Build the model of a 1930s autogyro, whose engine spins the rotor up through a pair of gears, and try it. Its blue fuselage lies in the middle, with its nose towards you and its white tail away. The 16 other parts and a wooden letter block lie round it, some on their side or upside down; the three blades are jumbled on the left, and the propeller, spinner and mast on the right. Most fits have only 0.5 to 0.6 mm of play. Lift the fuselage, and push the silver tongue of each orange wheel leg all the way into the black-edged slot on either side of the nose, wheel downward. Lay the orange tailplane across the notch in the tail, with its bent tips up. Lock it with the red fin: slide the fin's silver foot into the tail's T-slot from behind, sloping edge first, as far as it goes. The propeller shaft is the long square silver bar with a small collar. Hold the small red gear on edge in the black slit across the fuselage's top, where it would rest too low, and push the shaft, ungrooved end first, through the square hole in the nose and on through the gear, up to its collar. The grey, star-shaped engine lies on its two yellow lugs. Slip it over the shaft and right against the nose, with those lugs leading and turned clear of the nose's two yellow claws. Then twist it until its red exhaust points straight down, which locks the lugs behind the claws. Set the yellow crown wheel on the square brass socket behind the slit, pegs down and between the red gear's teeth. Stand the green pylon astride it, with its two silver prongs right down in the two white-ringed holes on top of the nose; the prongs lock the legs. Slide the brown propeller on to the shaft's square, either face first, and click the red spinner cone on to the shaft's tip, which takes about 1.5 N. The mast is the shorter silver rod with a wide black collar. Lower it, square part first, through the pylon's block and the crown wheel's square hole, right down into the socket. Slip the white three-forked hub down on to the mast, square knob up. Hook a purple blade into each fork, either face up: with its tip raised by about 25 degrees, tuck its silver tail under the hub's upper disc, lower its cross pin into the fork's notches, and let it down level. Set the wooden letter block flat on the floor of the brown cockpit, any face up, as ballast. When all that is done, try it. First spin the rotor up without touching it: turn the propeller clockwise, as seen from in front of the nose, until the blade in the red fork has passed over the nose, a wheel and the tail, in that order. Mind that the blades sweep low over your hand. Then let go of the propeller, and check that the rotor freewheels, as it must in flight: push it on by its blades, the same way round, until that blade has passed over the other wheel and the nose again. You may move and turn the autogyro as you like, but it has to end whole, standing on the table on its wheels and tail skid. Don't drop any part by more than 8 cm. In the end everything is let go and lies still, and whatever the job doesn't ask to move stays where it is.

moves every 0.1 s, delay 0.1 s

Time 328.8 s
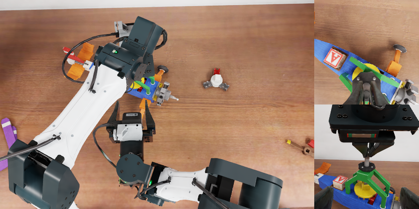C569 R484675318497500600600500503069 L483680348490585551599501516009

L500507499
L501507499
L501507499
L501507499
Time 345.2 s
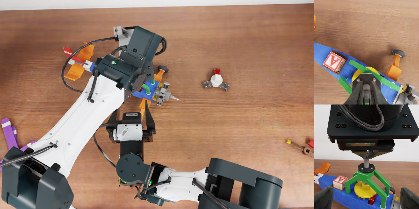C569 R484675318497500600600500503069 L483680348490581558599500517009

L500509499
L500509498
L501509498
L501507498
L500506498
L500506498
L500506498
L501506498
L501506498
L501506498
L500506499
L500506498
L501506498
L501506498
L501506498
L501506498
L501506498
L500506498
L501503498499500501492
L501500498
L500497498501500501492
L501494498
L501495498
L501495498
L501494498
L501494498
L501495499
L500494499
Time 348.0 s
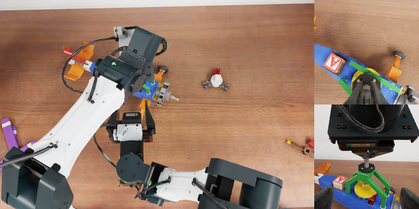C569 R484675318497500600600500503069 L483680348490580559599500517009

L500495499
L501495499
L501494500
L501494500
L501494501
L501494501
L501494501
L501494501
L501494501
L501495501
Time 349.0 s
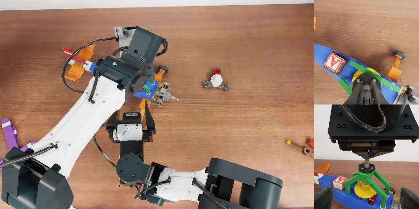C569 R484675318497500600600500503069 L483680348490580559599501517009

L500496501
L500496501
L500497500
L500497500
L500498500
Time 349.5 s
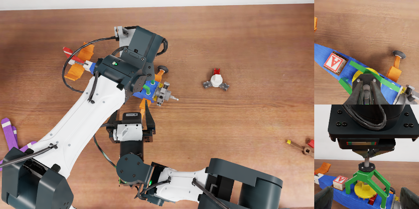C569 R484675318497500600600500503069 L483679348490580559599501517009

L500498500
L500498500
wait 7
L500499500501501500492
L500500499502503500492
L501502499502504500492
L501505499501504501492
L501508499500503501492
L500510499
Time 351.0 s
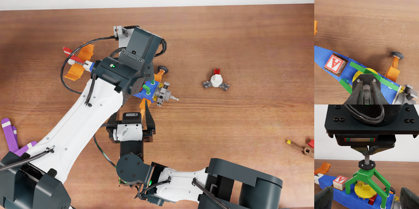C569 R484675318497500600600500503069 L483678347491579561599500514009

L499510499499497501492
L498510500499493500492
L499510501499495501492
L500510502499498501492
